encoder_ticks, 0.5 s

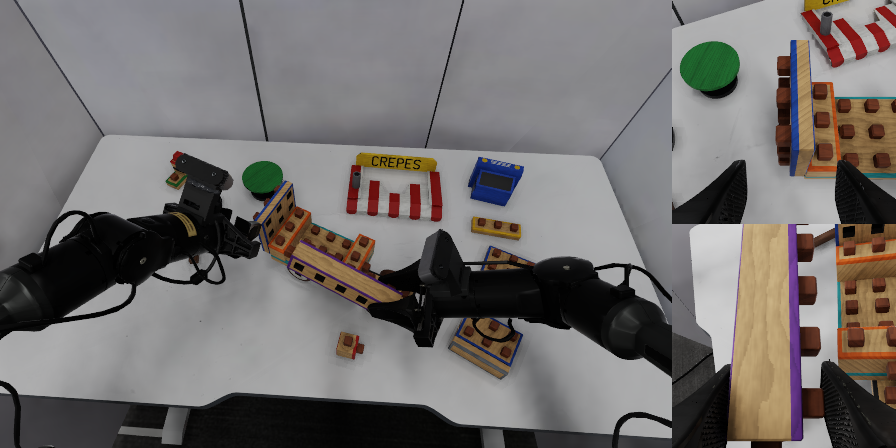R joints 15 88 -41 80 53 -109, 255 -56 178, 13 86 -49, 94 -27 -22, 43. L joints -23 78 -49 0 20 1, 348 161 198, 64 -28 -71, -39 -92 1, 47. Camera 20 -8 695, 56 4 -83, 7 -100 0
2214,3054,1579,2963,2656,803,43,1784,2930,1492,2051,2272,2059,47

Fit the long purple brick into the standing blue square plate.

2214,3054,1579,2963,2656,803,0,1777,2964,1491,2061,2236,2047,48
